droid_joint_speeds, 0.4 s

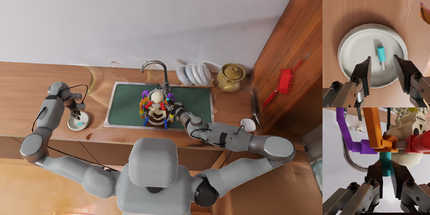R joints -102 -35 73 133 -62 -1 -30, 510 -38 275, 78 53 -33, -56 83 0, 15. L joints -59 -19 94 -71 -11 6 87, 458 567 102, 1 4 -100, -99 -17 -2, 30. Camera -163 -35 1227, 55 3 -84, 6 -100 0

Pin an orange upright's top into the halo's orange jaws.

[0.00, 0.00, 0.00, 0.00, 0.00, 0.00, 0.00, 1.00, 0.16, -0.15, 0.15, 0.29, -0.26, -0.02, -0.10, 0.70]
